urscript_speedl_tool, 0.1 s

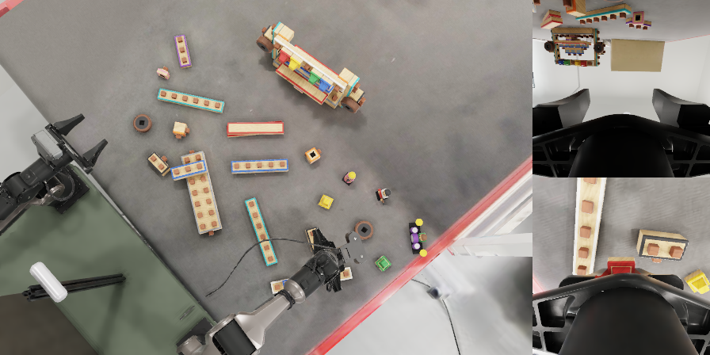R 172 1420 -11, 14 99 8, -40 -2 91, 30. L -448 1327 309, 72 13 68, -69 4 72, 86. Camera 1498, 0 99 14, 100 0 0

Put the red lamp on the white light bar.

speedl(in_tool([0.009, -0.075, 0.012, 0.05, -0.01, 0.33]), a=5) # right
rq_move(203) # right
speedl(in_tool([0.000, 0.000, 0.000, 0.00, 0.00, 0.00]), a=5) # left
rq_move(0) # left
